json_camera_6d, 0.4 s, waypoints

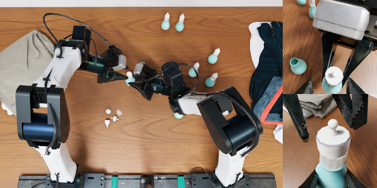R -37 -50 889, -88 -19 44, 36 -87 33, 26. L -58 -75 838, 83 19 53, -1 94 -33, 38. Camera 908, 1 -33 -94
{"right": {"position": [-0.037, -0.050, 0.889], "rotation": [-0.322, -0.450, -0.833, 0.360, -0.872, 0.332], "gripper": 0.026}, "left": {"position": [-0.058, -0.075, 0.838], "rotation": [0.564, -0.272, -0.779, -0.007, 0.943, -0.334], "gripper": 0.038}}

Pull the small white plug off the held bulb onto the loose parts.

{"right": {"position": [-0.037, -0.050, 0.889], "rotation": [-0.317, -0.447, -0.836, 0.366, -0.871, 0.327], "gripper": 0.017}, "left": {"position": [-0.043, -0.073, 0.832], "rotation": [0.553, -0.285, -0.783, -0.010, 0.937, -0.349], "gripper": 0.038}}
